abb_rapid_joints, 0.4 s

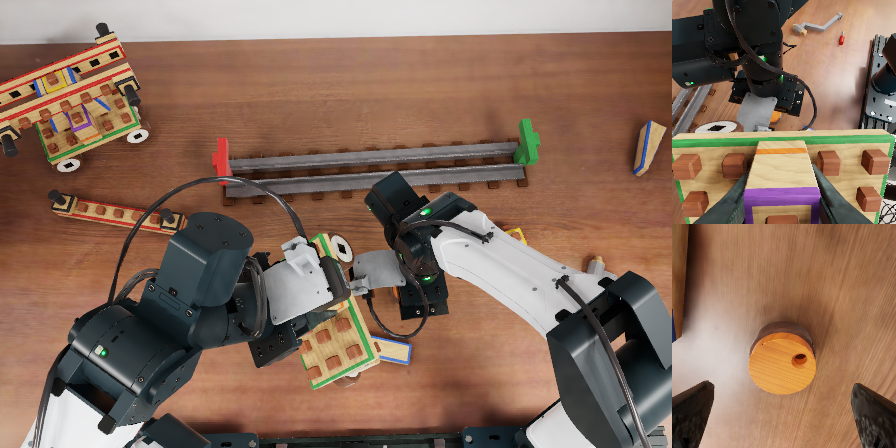R joints 33 100 61 -51 1 -63, 247 -88 62, 0 0 -100, 99 11 0, 87. L joints -34 55 63 -57 25 26, 170 48 288, 24 -69 -68, -94 -34 1, 31. Camera 31 29 898, 35 0 -94, -3 -100 -1
T_ROB_R: MoveAbsJ [33.1,100.0,61.3,-51.4,0.8,-63.2], vmax, fine, tool0;
T_ROB_R: g_MoveTo 87.3;
T_ROB_L: MoveAbsJ [-34.4,55.4,62.7,-56.6,25.4,26.2], vmax, fine, tool0;
T_ROB_L: g_MoveTo 31.1;

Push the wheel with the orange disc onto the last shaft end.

T_ROB_R: MoveAbsJ [33.4,102.1,58.7,-46.6,0.7,-63.5], vmax, fine, tool0;
T_ROB_R: g_MoveTo 87.7;
T_ROB_L: MoveAbsJ [-34.4,55.4,62.7,-56.6,25.5,26.2], vmax, fine, tool0;
T_ROB_L: g_MoveTo 0.0;
